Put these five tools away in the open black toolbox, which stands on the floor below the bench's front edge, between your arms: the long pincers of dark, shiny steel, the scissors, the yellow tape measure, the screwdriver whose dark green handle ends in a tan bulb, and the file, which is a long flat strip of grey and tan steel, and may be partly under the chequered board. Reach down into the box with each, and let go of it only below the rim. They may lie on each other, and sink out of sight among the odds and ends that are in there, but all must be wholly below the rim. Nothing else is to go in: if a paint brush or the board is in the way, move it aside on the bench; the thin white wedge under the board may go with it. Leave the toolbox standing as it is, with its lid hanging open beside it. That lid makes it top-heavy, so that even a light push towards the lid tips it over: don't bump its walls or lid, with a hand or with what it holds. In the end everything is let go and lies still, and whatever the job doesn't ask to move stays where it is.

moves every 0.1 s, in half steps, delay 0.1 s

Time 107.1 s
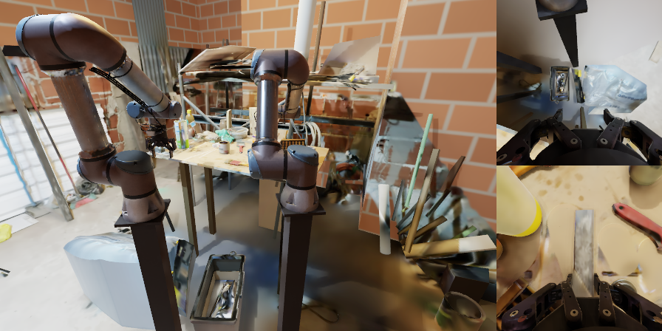C523 R532632618500600499446501584047 L390613536500600500400500510087

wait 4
R498496500
R500492500
R500492500
R500492500
R490492494
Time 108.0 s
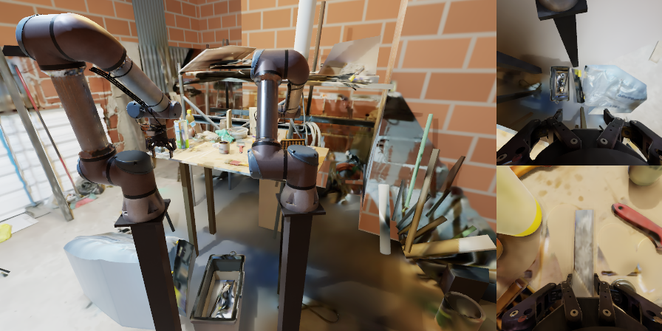C523 R531632619500600499446501584047 L390613536500600500400500510087

R480492488
R470494482
R462496476
R460498474
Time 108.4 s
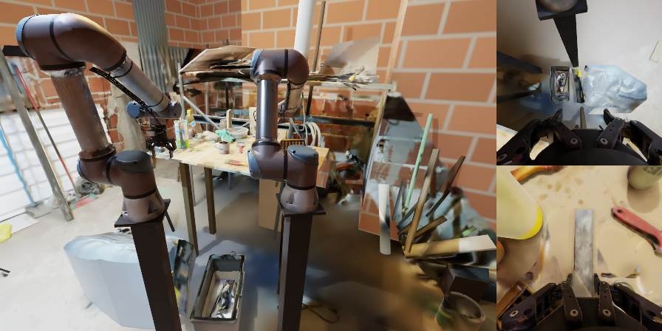C523 R529631617500600499446501584047 L390613536500600500400500510087

R458498474
R458498474
R456498474
R464498478
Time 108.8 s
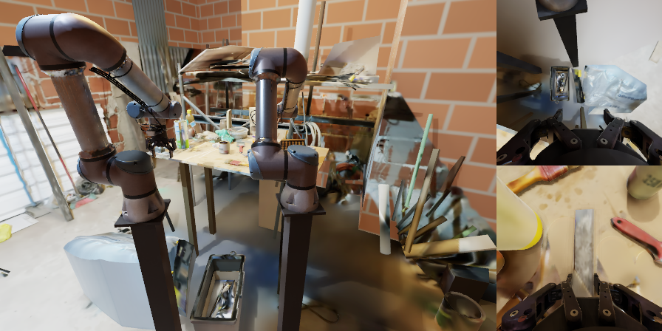C523 R524631614500600499446501584047 L390613536500600500400500510087

R450464472
R434430464502498500490
R414394468502486500490
R400368474502474500490
